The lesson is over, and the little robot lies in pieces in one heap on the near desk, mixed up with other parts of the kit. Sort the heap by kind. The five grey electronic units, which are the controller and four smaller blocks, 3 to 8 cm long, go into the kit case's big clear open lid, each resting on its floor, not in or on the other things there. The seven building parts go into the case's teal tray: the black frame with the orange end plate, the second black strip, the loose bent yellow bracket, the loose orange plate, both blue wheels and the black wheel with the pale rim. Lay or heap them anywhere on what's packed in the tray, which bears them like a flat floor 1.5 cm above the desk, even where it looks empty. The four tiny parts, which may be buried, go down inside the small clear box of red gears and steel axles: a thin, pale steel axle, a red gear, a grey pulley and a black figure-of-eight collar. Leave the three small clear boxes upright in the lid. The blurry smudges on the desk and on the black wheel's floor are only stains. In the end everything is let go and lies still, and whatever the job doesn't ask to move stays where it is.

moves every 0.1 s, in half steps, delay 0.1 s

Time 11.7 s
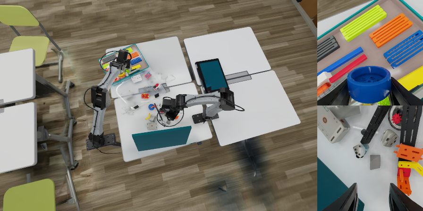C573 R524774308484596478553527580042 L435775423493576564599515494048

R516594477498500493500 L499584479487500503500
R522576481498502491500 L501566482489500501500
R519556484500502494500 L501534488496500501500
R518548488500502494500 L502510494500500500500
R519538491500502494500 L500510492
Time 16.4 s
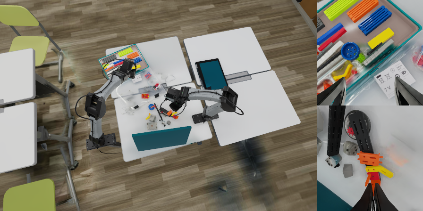C573 R532775324483597480566526570005 L448766398500579562598513484063

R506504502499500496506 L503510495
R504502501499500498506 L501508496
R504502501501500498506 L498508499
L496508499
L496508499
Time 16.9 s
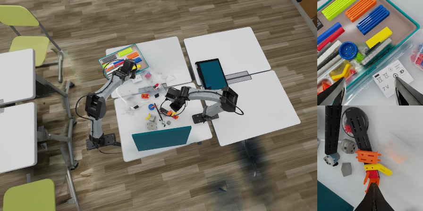C573 R533775324484597480567525570000 L449766398500579561598513484063

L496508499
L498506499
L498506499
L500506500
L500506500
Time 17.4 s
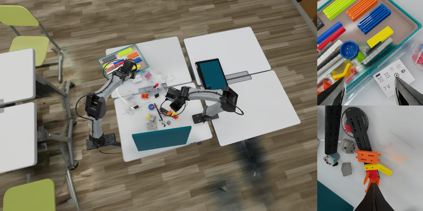C573 R533775324484597480567525570000 L448766398499579561598514484063

R490502475498496499540 L500506500
R482504452499492498540 L500506500
R471506424497490497522 L500506500
R462506409497492497500 L500506500
R459500427496498499500 L500504500
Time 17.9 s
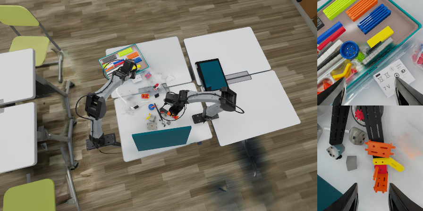C573 R532777315489597478562524575041 L448766398499579561598514484063

R460492448498502501500 L500504500
R462486473498506506500 L500504500
R466486487500506508500 L500504500
R470486494500506508500 L500504500
R470486494500504508500 L500504500
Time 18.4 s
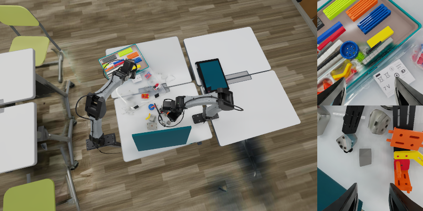C573 R530778308492597477561523576041 L448766398499579561598514484063

R472486495500502506500 L500504500
R472486495500502508500 L500504500
R478490496500502506500 L500504500
R488496497
R494498498
